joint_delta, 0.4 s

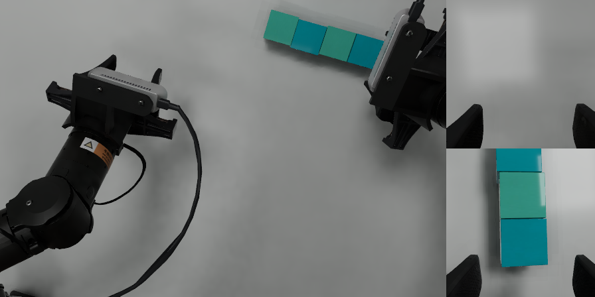R joints 9 97 -120 20 68 -85, 445 -175 437, 64 43 -63, 73 -9 68, 59. L joints -47 76 -69 70 49 -72, 368 143 406, 95 -2 -32, -4 -100 -7, 58. Camera 118 -44 930, 32 8 -95, 24 -97 0

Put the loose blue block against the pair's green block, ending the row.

R484455550509484477501 L500500500500500500499
